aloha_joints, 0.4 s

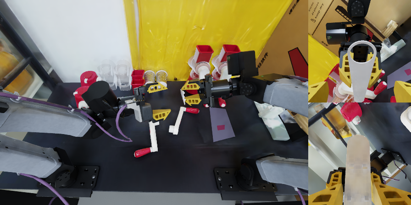R joints 15 70 42 -17 -64 83, 232 -96 199, 8 95 -31, -59 -21 -78, 27. L joints -47 82 23 68 36 43, 180 -23 226, 12 -99 12, -66 -17 -74, 62. Camera -82 9 553, 61 1 -79, 1 -100 0
[-0.812, 1.435, 0.396, 1.187, 0.630, 0.744, 0.66, 0.257, 1.220, 0.738, -0.294, -1.113, 1.451, 0.29]

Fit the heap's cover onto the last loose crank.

[-0.813, 1.456, 0.402, 1.244, 0.645, 0.754, 0.67, 0.292, 1.223, 0.737, -0.201, -1.160, 1.536, 0.24]
